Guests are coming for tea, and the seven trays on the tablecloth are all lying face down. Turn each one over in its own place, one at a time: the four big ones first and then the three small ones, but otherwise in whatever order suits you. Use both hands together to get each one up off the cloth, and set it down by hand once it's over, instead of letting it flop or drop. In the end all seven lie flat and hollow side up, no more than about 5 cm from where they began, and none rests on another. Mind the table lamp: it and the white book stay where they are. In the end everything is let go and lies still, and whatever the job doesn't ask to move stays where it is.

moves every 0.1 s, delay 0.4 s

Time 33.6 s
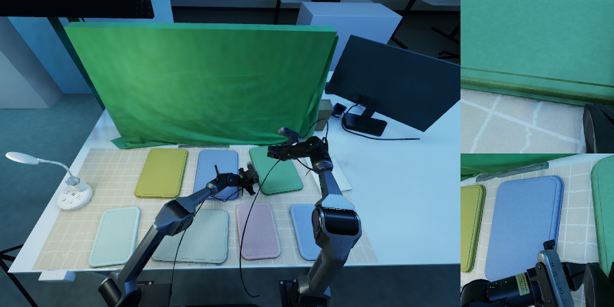C551 R545668385452574547586549510011 L536718380568563536538512408000

R523495512505507497500 L487492515502497499500
R524496512505507497500 L489493513502497499500
R524496512505506496500 L494493509
R524496512505506496500 L498493506
R521497510505505497500 L502494502
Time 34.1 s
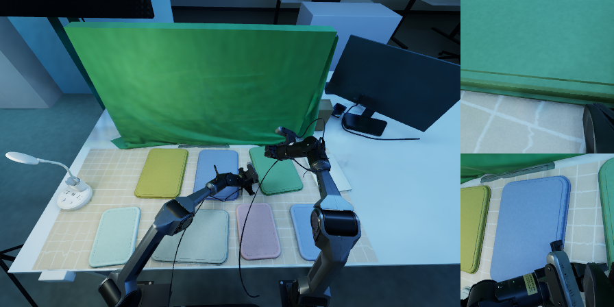C551 R542668384452574547586550510011 L534718381568563537537513408000

R515497507503504498500 L504494500
R508498503502502498500 L503494500
R503499500 L503495499
L503496499
L503498499
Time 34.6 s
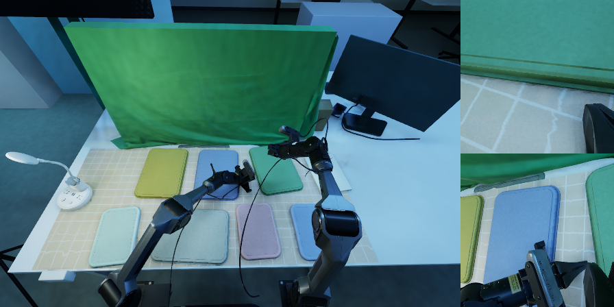C551 R547667387456573552588548507011 L531718384567563539540514409000

L502500498
hold
hold
hold
hold
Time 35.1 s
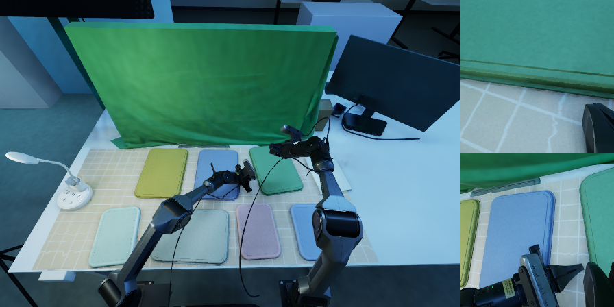C551 R548667387457573553588547507011 L532716384568562540540515409000

R512509502499498499511 L501492501501500499500
R525517503499497497511 L501485502502500498500
R523517503499497497506 L501485502
R523522503498496498516 L502483501
R523525503497496498516 L502484501501499498500
R528529504497495497508 L502482500
